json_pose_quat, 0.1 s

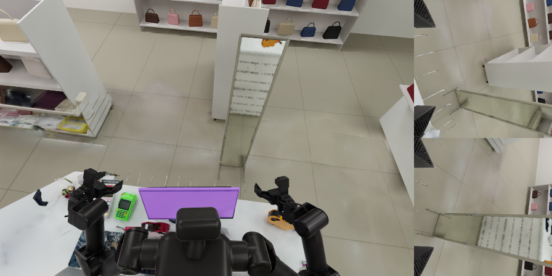R 373 -342 238, 78 21 -59, 25 -97 -2, 103. L 374 436 238, 74 -31 -60, -40 -92 -2, 103. Camera -108 -24 1337, 56 -1 -83, 2 -100 3
{"right": {"position": [0.373, -0.342, 0.238], "rotation": [0.065, -0.885, -0.106, -0.449], "gripper": 0.103}, "left": {"position": [0.374, 0.436, 0.238], "rotation": [0.081, 0.873, -0.189, 0.442], "gripper": 0.103}}

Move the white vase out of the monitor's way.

{"right": {"position": [0.368, -0.338, 0.237], "rotation": [0.071, -0.884, -0.117, -0.448], "gripper": 0.090}, "left": {"position": [0.374, 0.433, 0.236], "rotation": [0.086, 0.871, -0.200, 0.441], "gripper": 0.063}}
